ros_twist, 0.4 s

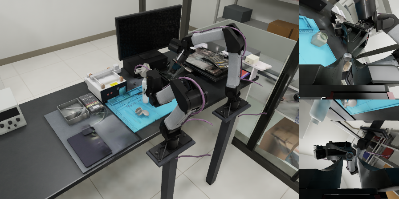R 255 21 203, -17 83 -54, -70 -48 -52, 38. L 250 46 201, 56 -83 -1, -43 -30 85, 21. Camera -489 728 846, 62 -47 -62, -60 -80 0

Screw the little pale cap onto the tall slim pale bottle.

right_twist: {linear: {x: 0.015, y: 0.001, z: -0.016}, angular: {x: -0.45, y: -0.98, z: 0.39}}
right_gripper: {position: 0.045}
left_twist: {linear: {x: 0.031, y: 0.056, z: 0.007}, angular: {x: -0.13, y: 1.06, z: 0.44}}
left_gripper: {position: 0.000}
